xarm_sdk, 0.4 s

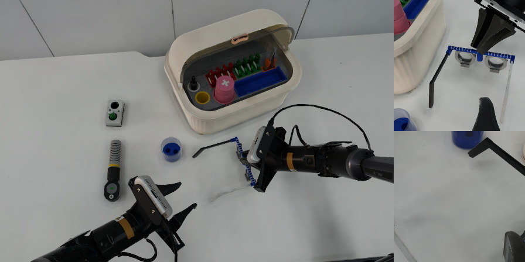R 304 -115 103, 36 61 -71, 87 -50 1, 12. L 194 52 201, 48 -77 -42, -86 -50 -6, 47. Camera 9 43 896, 43 -5 -90, -11 -99 0
right.set_servo_cartesian([303.9, -114.9, 103.0, 179.2, -44.9, 60.7])
right.set_gripper_position(104)
left.set_servo_cartesian([194.4, 52.2, 200.9, -172.1, -65.1, -67.1])
left.set_gripper_position(403)

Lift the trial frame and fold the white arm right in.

right.set_servo_cartesian([257.2, -74.4, 137.0, 181.3, -48.6, 57.0])
right.set_gripper_position(44)
left.set_servo_cartesian([157.5, -2.6, 148.5, -178.7, -55.6, -81.0])
left.set_gripper_position(281)
